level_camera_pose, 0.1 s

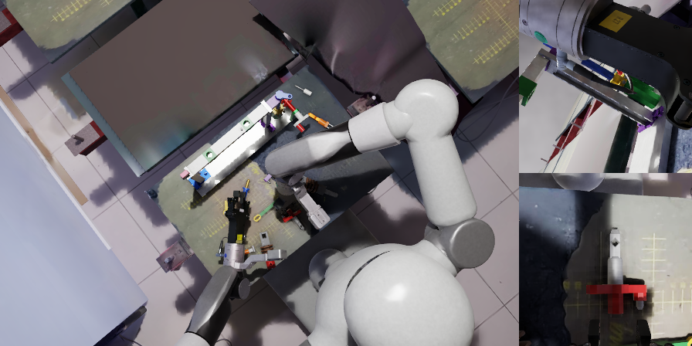R 86 1281 7, 8 92 -38, -76 -19 -62, 29. L -56 1243 35, 8 7 99, 52 85 -11, 23. Camera 1302, 0 100 8, 100 0 0
R522820252508592462424481438029 L486811259508507599552585489023

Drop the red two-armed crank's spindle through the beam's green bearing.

R522823250509592462424481438027
